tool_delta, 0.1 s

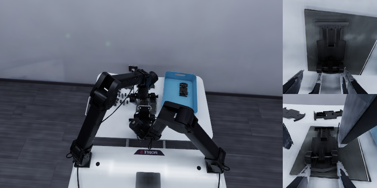R 28 924 468, 2 41 91, 100 -1 -2, 43. L 18 890 503, 0 100 -4, 100 0 -2, 65. Camera 938, 1 84 54, 100 -1 0

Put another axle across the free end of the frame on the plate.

R500500500500500500493 L523470488501501508496
